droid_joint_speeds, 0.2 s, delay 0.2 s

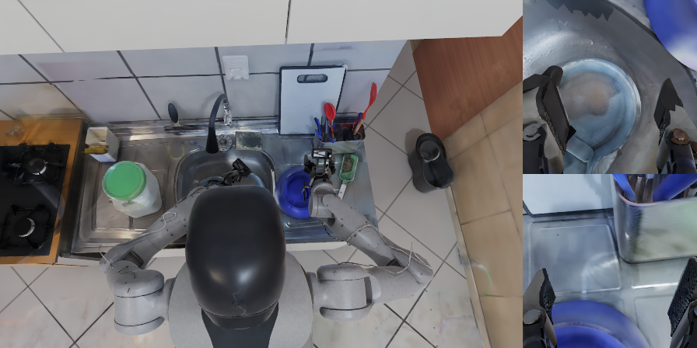R joints -75 -29 52 -121 -31 50 13, 475 -287 117, 90 -7 -43, -9 -100 -2, 95. L joints 61 -59 -38 -112 51 6 -45, 394 -16 80, 47 -61 -63, -75 -65 7, 65. Camera 43 -48 1237, 31 -1 -95, -4 -100 0

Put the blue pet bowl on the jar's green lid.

[-0.33, 0.05, 0.48, 0.04, -0.14, 0.05, 0.39, 0.20, -0.43, -0.60, 0.20, 0.34, 0.10, 0.25, -0.62, 0.45]
